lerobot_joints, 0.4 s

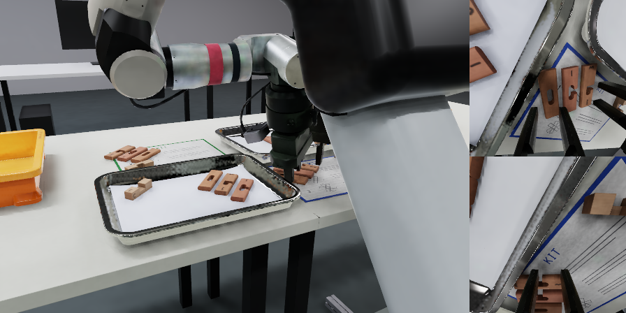R joints -43 -44 59 -114 -35 84 37, 207 -135 23, 0 -1 -100, -82 -57 0, 29. L joints -50 25 -81 -113 15 81 -43, 143 -40 29, 16 -22 -96, 55 -79 27, 28. Camera -432 377 323, 84 -41 -35, -43 -90 1
{"right_j1.pos": -42.9, "right_j2.pos": -44.2, "right_j3.pos": 58.9, "right_j4.pos": -113.8, "right_j5.pos": -35.1, "right_j6.pos": 84.5, "right_j7.pos": 36.6, "right_grip.pos": 44, "left_j1.pos": -49.5, "left_j2.pos": 24.7, "left_j3.pos": -80.5, "left_j4.pos": -112.7, "left_j5.pos": 15.4, "left_j6.pos": 81.2, "left_j7.pos": -42.7, "left_grip.pos": 43}

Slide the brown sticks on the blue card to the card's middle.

{"right_j1.pos": -42.6, "right_j2.pos": -43.7, "right_j3.pos": 59.1, "right_j4.pos": -112.5, "right_j5.pos": -35.0, "right_j6.pos": 83.0, "right_j7.pos": 36.1, "right_grip.pos": 43, "left_j1.pos": -49.6, "left_j2.pos": 24.2, "left_j3.pos": -80.7, "left_j4.pos": -111.0, "left_j5.pos": 15.5, "left_j6.pos": 80.0, "left_j7.pos": -42.1, "left_grip.pos": 43}
